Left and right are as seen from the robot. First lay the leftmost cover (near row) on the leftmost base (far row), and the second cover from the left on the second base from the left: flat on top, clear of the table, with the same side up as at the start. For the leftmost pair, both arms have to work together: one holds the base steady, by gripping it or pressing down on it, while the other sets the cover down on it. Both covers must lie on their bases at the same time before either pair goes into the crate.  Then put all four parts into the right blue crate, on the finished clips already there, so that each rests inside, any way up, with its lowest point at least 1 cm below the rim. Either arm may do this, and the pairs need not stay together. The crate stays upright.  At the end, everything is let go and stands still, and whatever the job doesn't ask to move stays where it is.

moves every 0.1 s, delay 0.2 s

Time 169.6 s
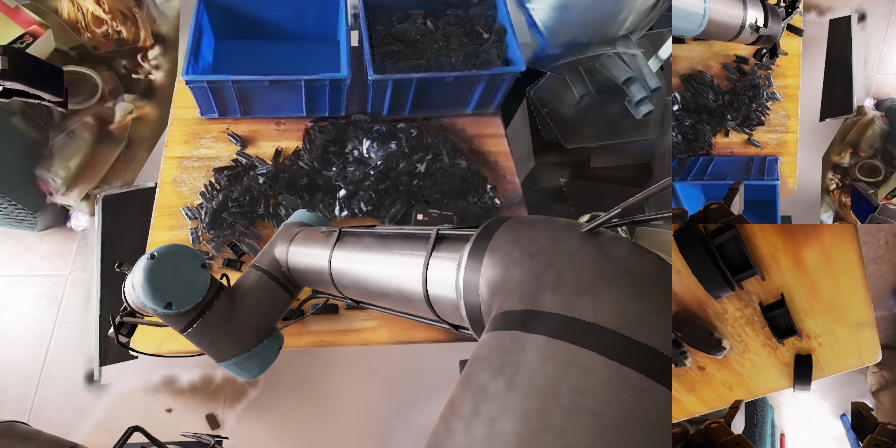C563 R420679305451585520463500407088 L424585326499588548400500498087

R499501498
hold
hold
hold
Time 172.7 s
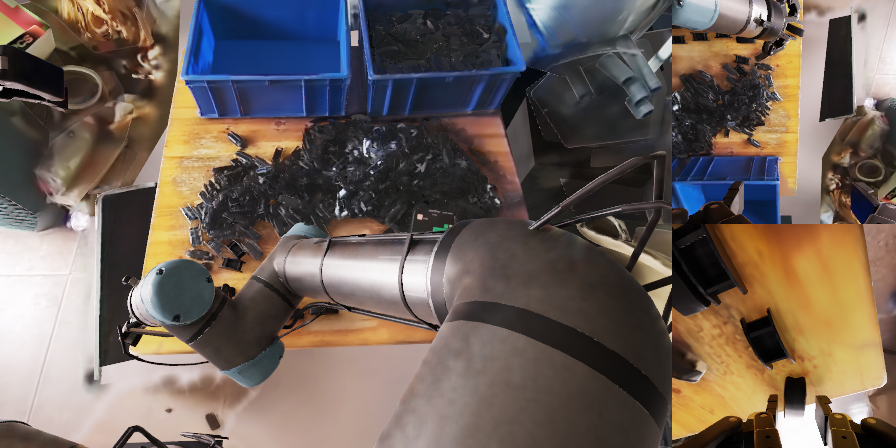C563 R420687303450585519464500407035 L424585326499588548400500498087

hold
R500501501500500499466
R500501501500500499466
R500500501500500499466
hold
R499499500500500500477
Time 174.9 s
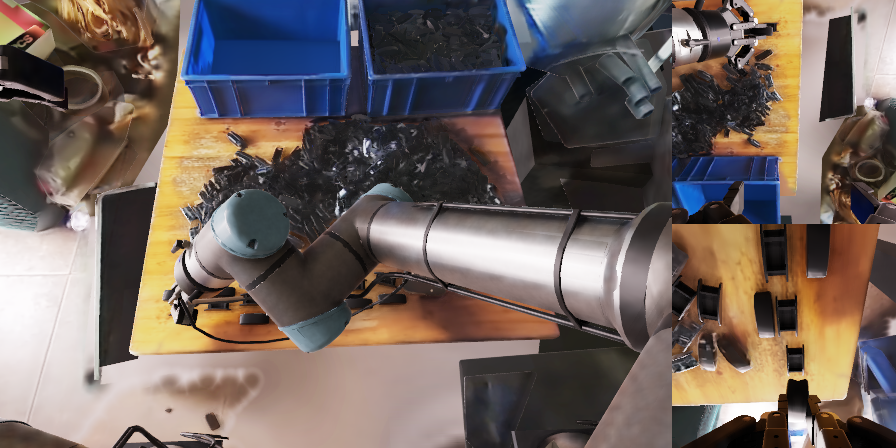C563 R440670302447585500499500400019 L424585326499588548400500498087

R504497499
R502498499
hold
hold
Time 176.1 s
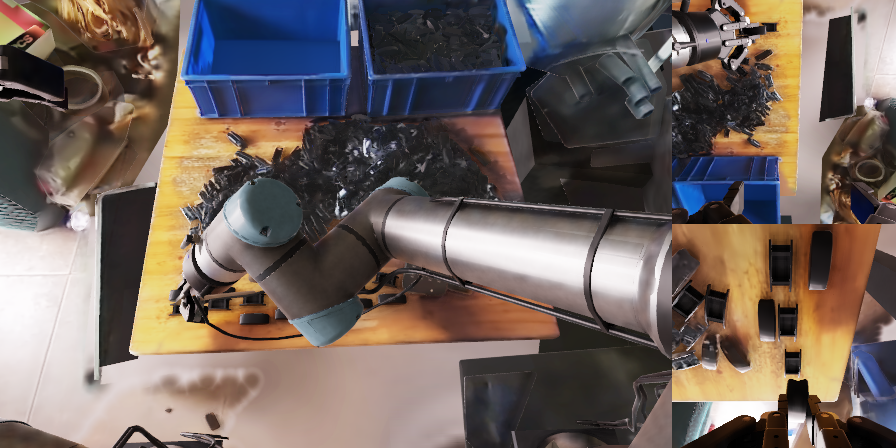C563 R443668302447585498504500400019 L424585326499588548400501498087

L506555509492481488500
L507571510489475484500
L507585508487470482500
L507596504485465480500
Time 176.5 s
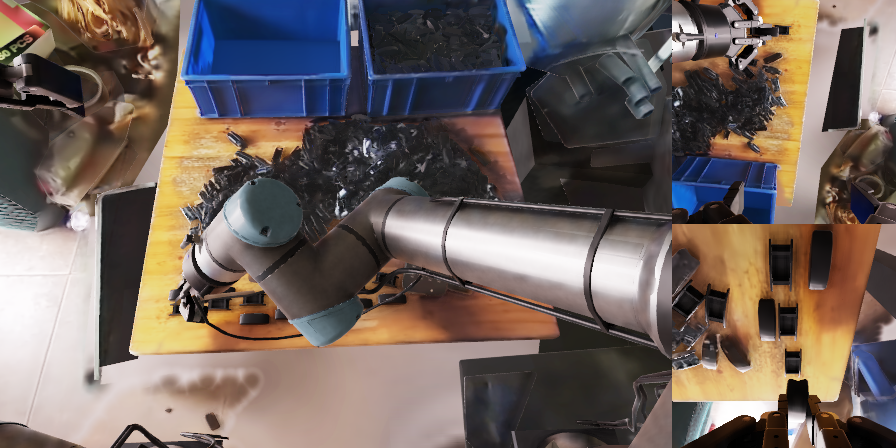C563 R443668302447585498504500400019 L425593327501589545401507487087

L506606499483460478500
L505612492481456478500
L504616484480454478500
L503616475479452478500
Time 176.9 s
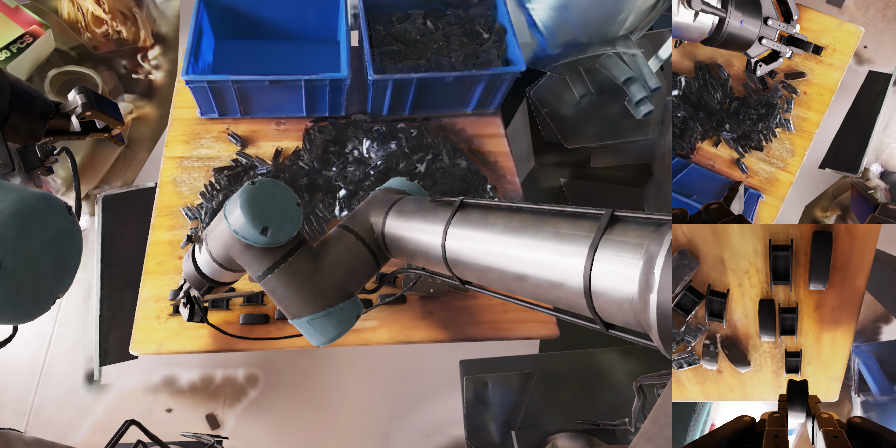C563 R443668302447585498504500400019 L427615329505594534411519459087

L503614467478451479500
L503609460478451481500
L503602455478452482500
L503593451478454484500
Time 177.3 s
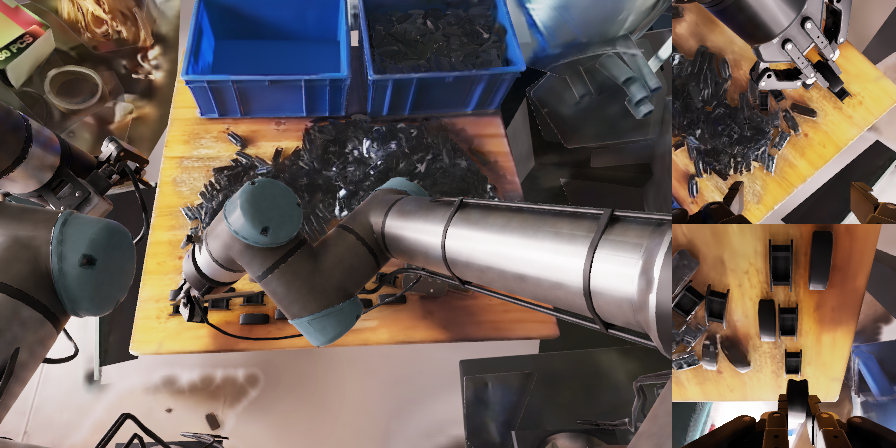C563 R443668302447585498503500400019 L427643324512597521438523425087

L503582450479457486500
L503570451481461488500
L503558456483467490500
L503545463486473493500
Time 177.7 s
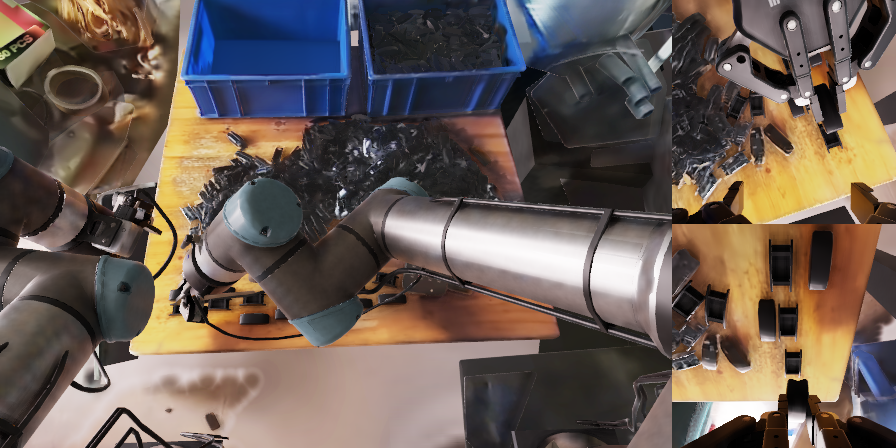C563 R443668302447585498504500400019 L428666313519598509474514404087

L503532472489480495500
L502520481493487497500
L501512489496493498500
L501506494498496499500
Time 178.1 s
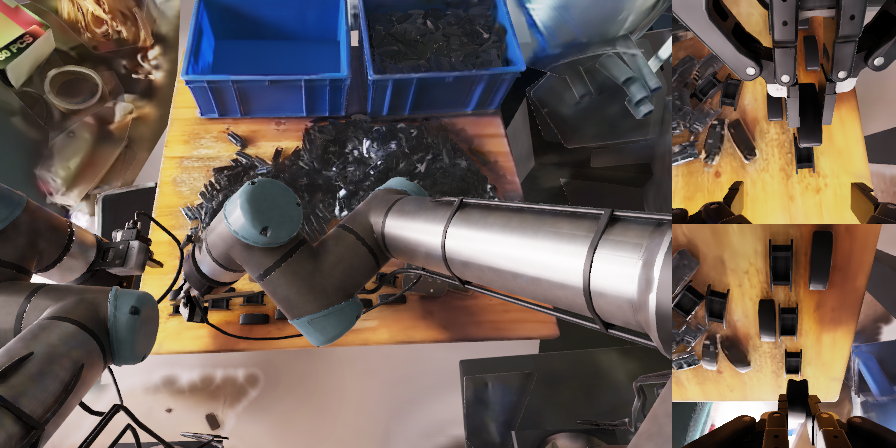C563 R443668302447585498504500400019 L429678304525597502498503400087

L500503497
L500502498
hold
hold
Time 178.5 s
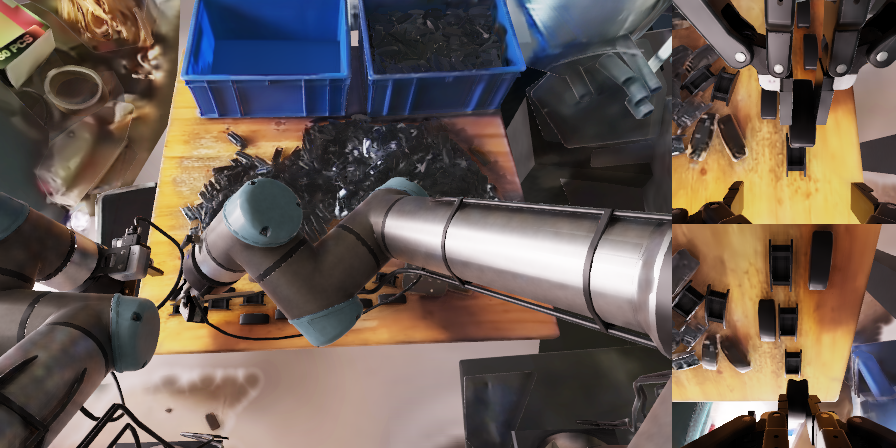C563 R443668302447585498504500400019 L429680302526597501503500400087

hold
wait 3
R499506500 L500503500500500500460
R498512500 L501506500500500500460
R497515500 L501508500500500500460
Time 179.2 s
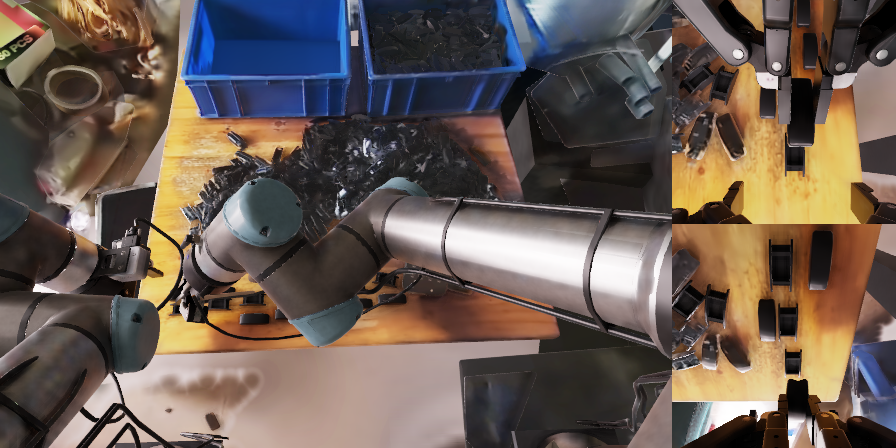C563 R443668302447585498504500400019 L429680302526597501503500400087

R496518500 L501509500
R497518500 L501509500500500500460
R497518500 L501509500500500500470
R497517500 L500509499500500500485
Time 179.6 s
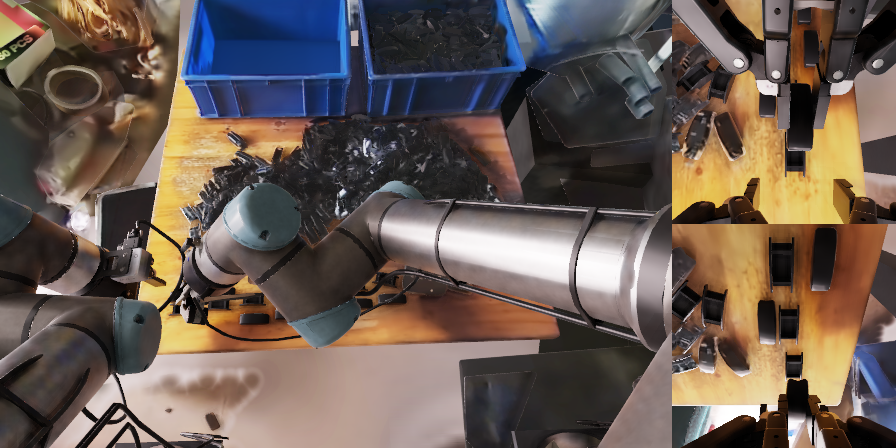C563 R442671302447585498504500400019 L429682302526597501504500400056

R497516500 L500508499500500500487
R497515499 L500507499500500500490
R498513499 L500507500
R498512499 L501506500
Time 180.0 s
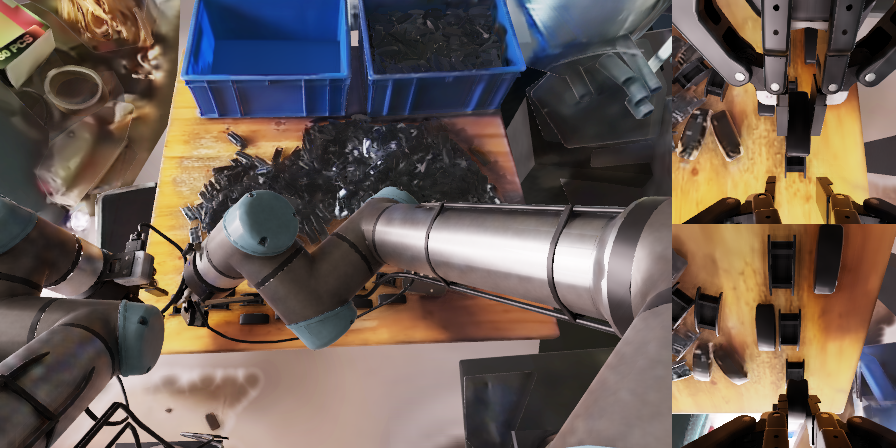C563 R441675302447585498504500400019 L429684301526597501504500400035

R498511500 L501506500
R499510500 L501505500
R499509500 L501504500
R499508500 L500504500
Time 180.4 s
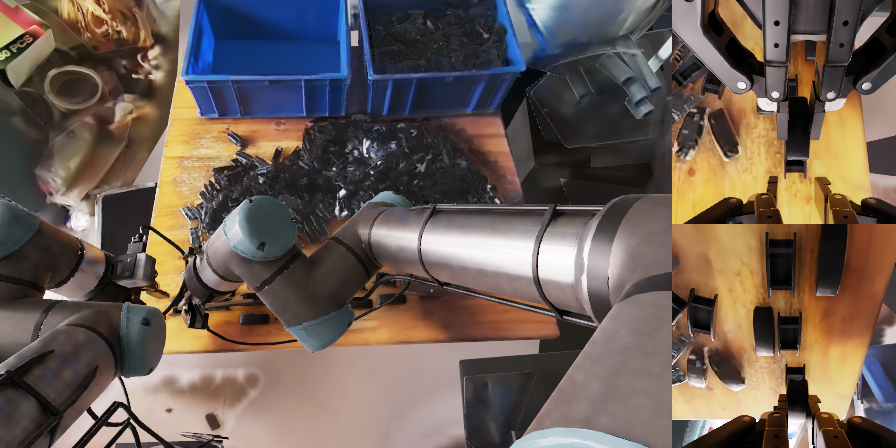C563 R441677302447585498504500400019 L429685301526597501504500400034

R499507500 L500503500
R499507500 L500503500
R499506500 L500503500
R499506500 L500503500
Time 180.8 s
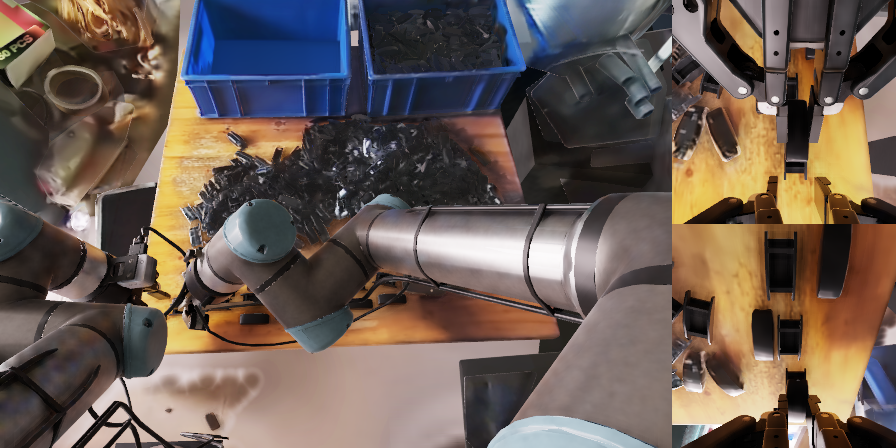C563 R441679302447585498504500400019 L429686301526597501504500400034

R499505500 L500503500
R499505500 L500502500
R499504500 L500502500
R499504500 L500502500
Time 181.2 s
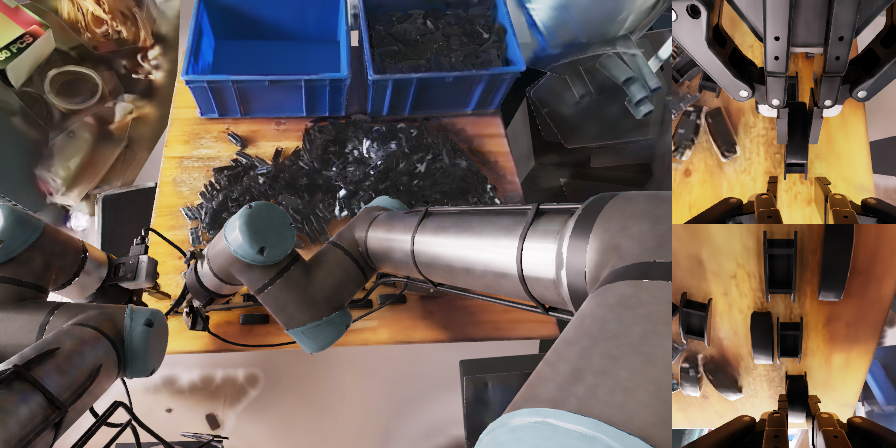C563 R440680302447585498504500400019 L429687301526597501504500400034

R499504500 L500502500
R499505500 L500502500
R499505500 L500502500
R499505500 L500502500
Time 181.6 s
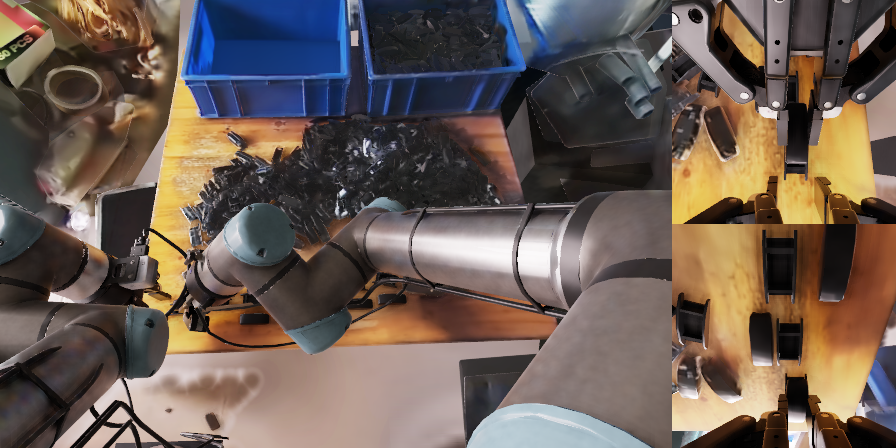C563 R440681302447585498504500400019 L429688301526597501504500400034

R499505500 L500502500
R499503500
R499502500
hold
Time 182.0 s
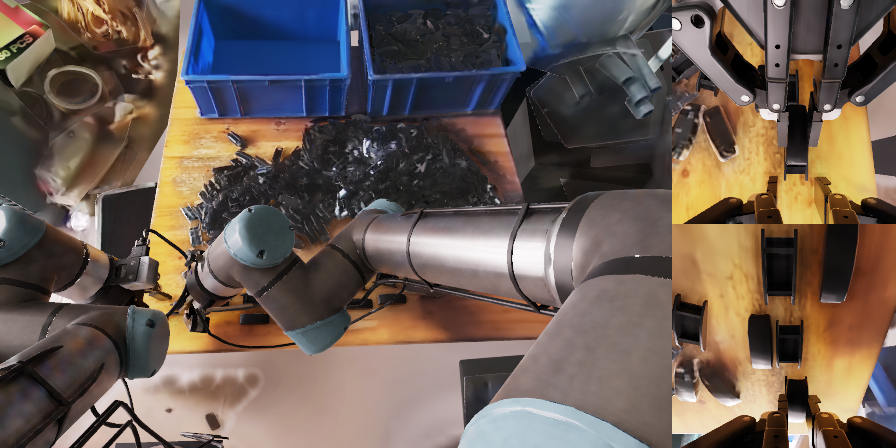C563 R440682302447585498504500400019 L429688301526597501504500400034

hold
hold
L500500500500500500466
L500500500500500500466
R499500500 L500500500500500500466
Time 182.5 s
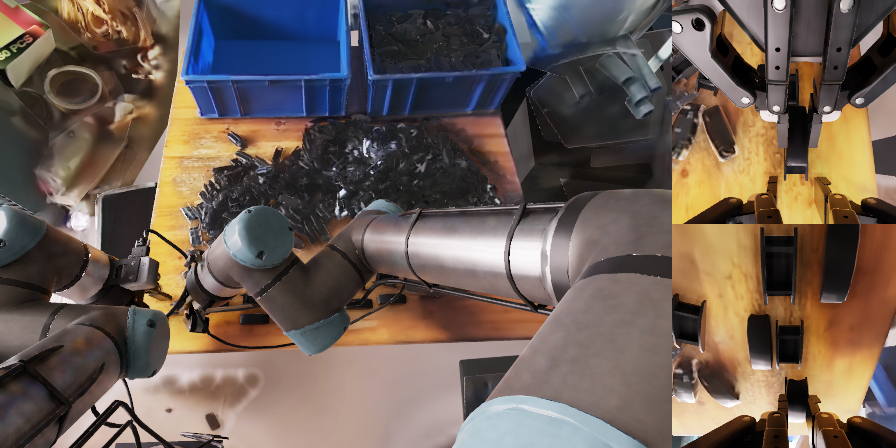C563 R440683302447585498504500400019 L429688301526597501504500400034

R498501500
R497501500 L500500500500500500474
R497502500 L500500500500500500482
R497502500 L500500500500500500482
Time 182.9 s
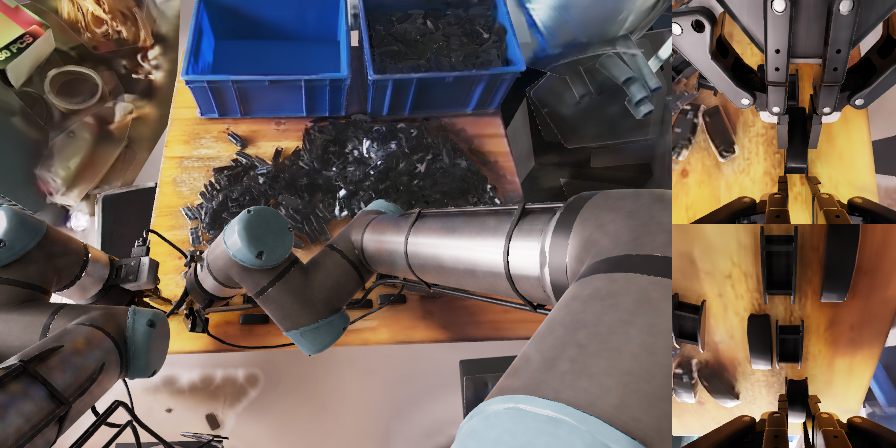C563 R439683302447585498504500400019 L429688301526597501504500400018

R497502500 L500500500500500500482
R497501500
R497501500
R497502500
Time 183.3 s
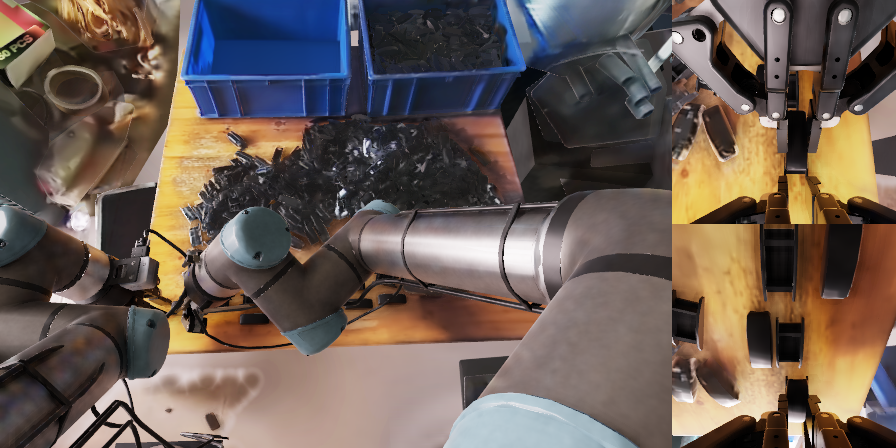C563 R439683302447585498504500400019 L429688301526597501504500400018

R498503500
R498503500
R498503500
R498503500
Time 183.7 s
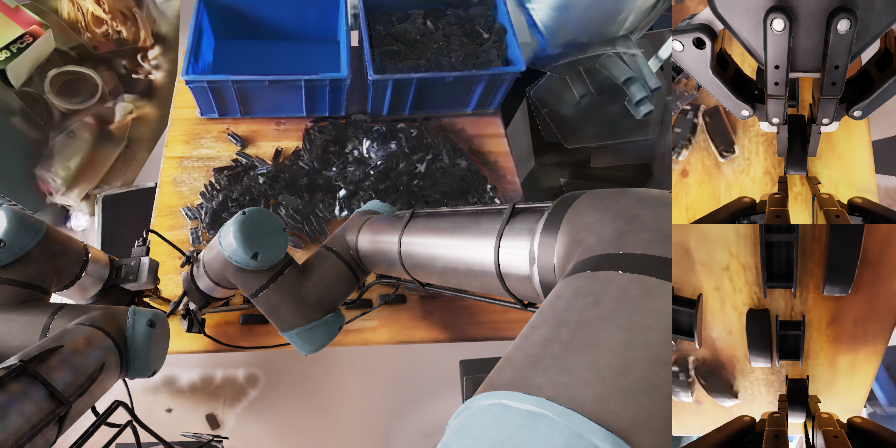C563 R438684302447585498504500400019 L429688301526597501504500400018

R498502500
hold
hold
hold
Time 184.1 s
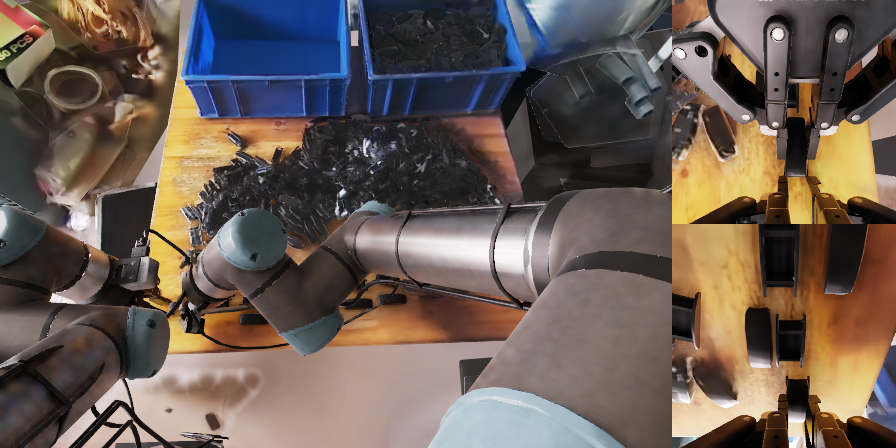C563 R437684302447585498504500400019 L429688301526597501504500400018

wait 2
R501501499500500500516
R501500499500500500516
R501496499500500500516
R501492499500500500516
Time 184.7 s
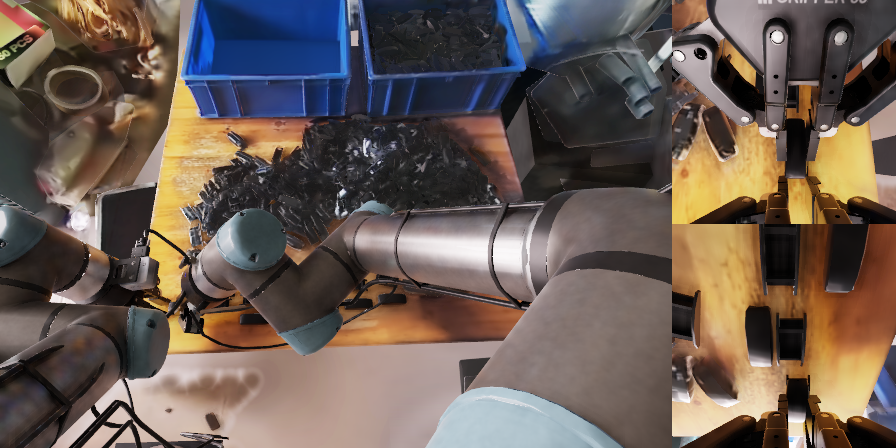C563 R437684302447585498504500400019 L429688301526597501504500400018

R505485498500500500512
R509479497
R512479497
R514481497
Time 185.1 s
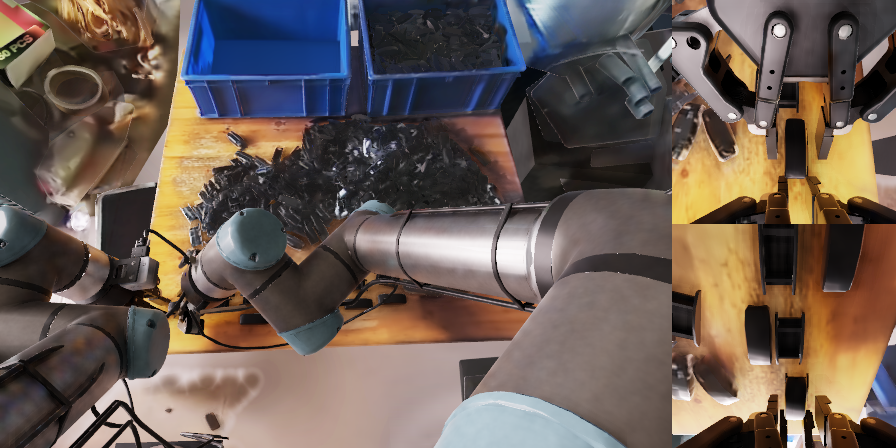C563 R438683302447585498504500400035 L429688301526597501504500400018

R511486498
R508491499
R505494499
R503496500
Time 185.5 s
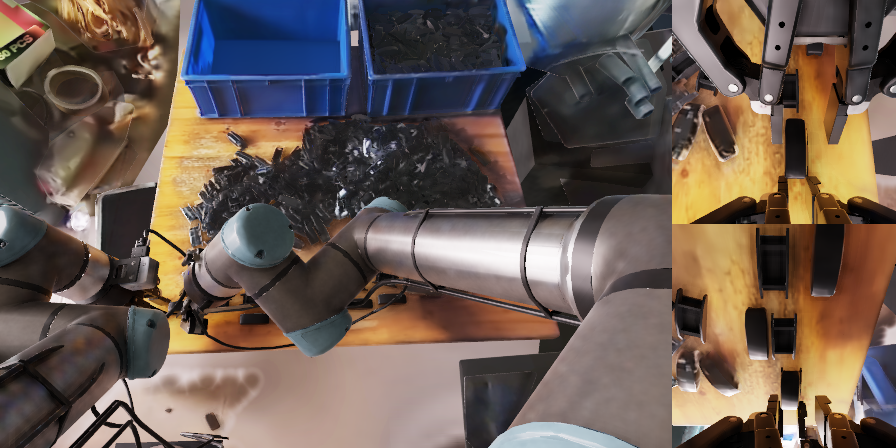C563 R440679301447585498504500400035 L429688301526597501504500400018

R501498500
hold
hold
hold
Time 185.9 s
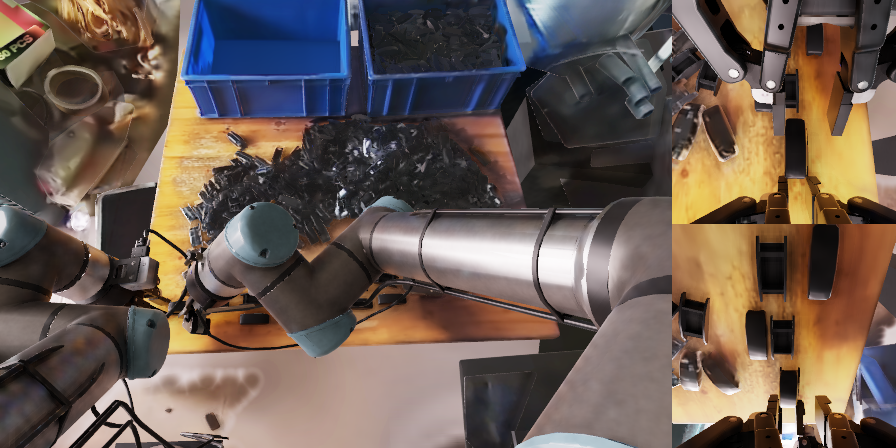C563 R441678301447585498504500400035 L429688301526597501504500400018

hold
R508502498
R524506493
R533507491
R529506492
R521504494
R512502496
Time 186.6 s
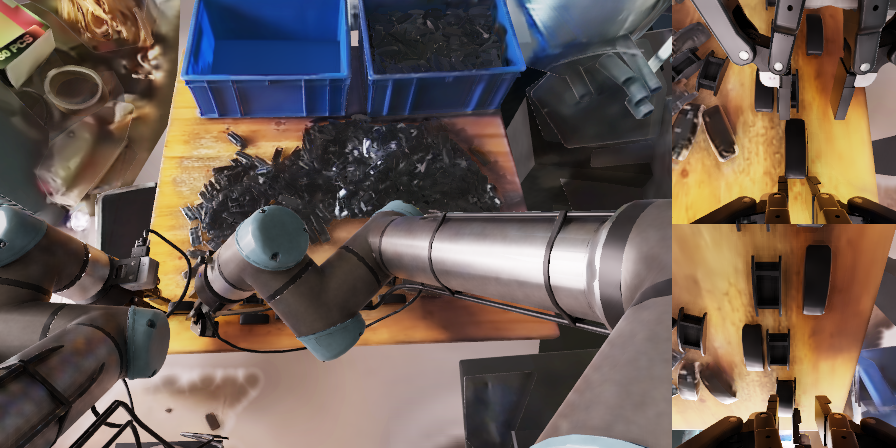C563 R445679300447585498504500400035 L429688301526597501504500400018

R506501498
R503500499
hold
hold
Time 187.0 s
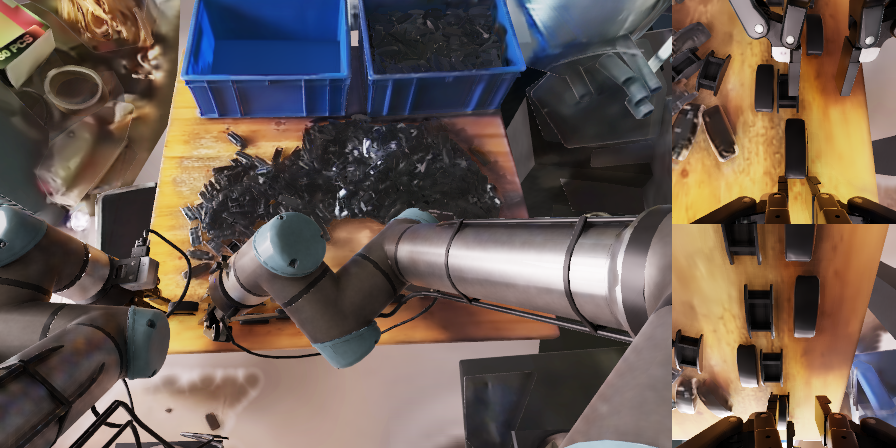C563 R449680298447585498504500400034 L429688301526597501504500400018

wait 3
R499502501
R499505501
R499507501
R499509500
R500509500
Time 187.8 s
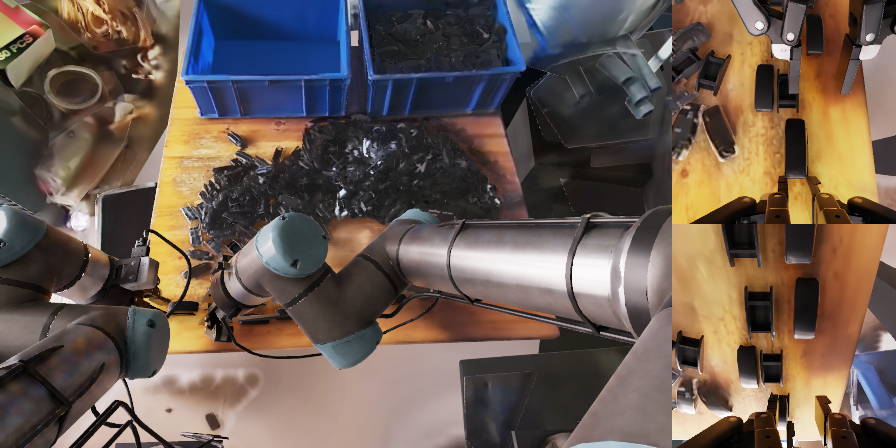C563 R450680298447585498504500400034 L429688301526597501504500400018

R500509500
R500508500
R500507500
R500507500
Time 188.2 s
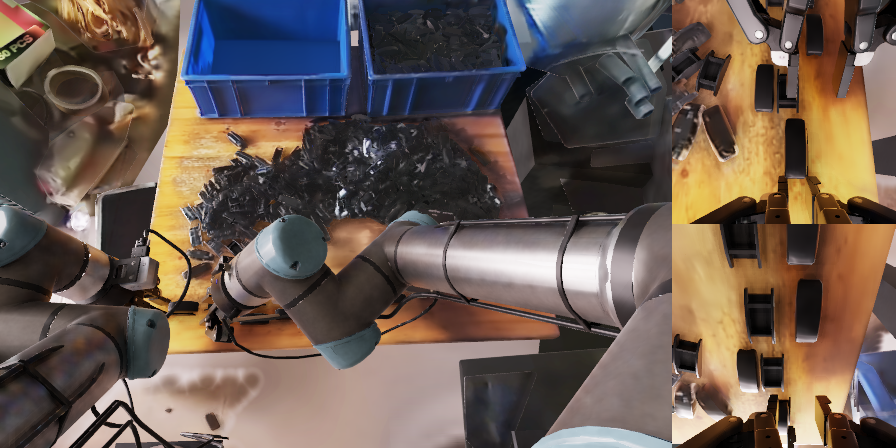C563 R449681299447585498504500400034 L429688301526597501504500400018

R501507499
R501506499
R501506499
R501506499
